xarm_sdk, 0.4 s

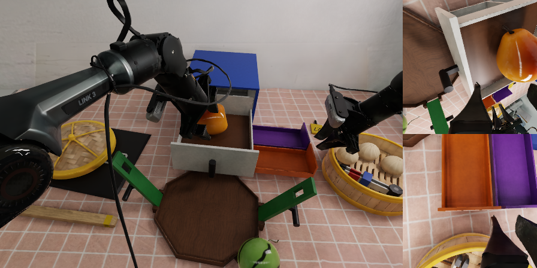R 463 -287 81, 21 44 -87, 97 -17 15, 27. L 439 11 161, 28 -40 -87, 86 -30 42, 64. Camera 15 33 510, 74 -1 -67, -1 -100 1
right.set_servo_cartesian([463.1, -287.2, 81.2, 170.3, -27.9, 84.7])
right.set_gripper_position(230)
left.set_servo_cartesian([439.4, 10.5, 161.3, 154.5, 15.0, 64.0])
left.set_gripper_position(549)

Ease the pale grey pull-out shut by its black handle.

right.set_servo_cartesian([463.3, -287.2, 81.5, 170.4, -27.9, 84.6])
right.set_gripper_position(231)
left.set_servo_cartesian([417.7, 10.9, 162.7, 153.3, -3.8, 53.9])
left.set_gripper_position(409)
